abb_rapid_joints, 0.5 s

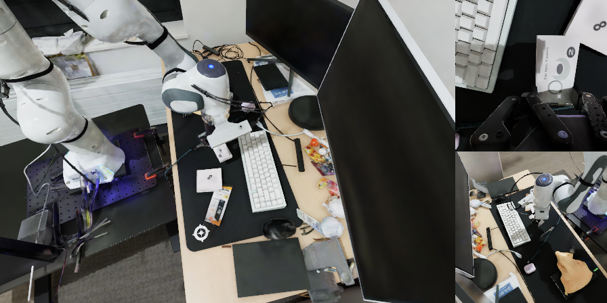R joints 1 4 -20 -149 5 154 -116, 411 -150 76, -1 0 -100, -100 -2 1, 48. Camera 260 -569 766, 21 46 -86, 90 -43 -1
MoveAbsJ [0.8,4.4,-20.3,-149.4,4.7,154.4,-116.4], vmax, fine, tool0;
g_MoveTo 48.0;

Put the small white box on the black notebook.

MoveAbsJ [-3.9,6.3,-24.3,-145.9,6.8,152.5,-122.7], vmax, fine, tool0;
g_MoveTo 7.8;
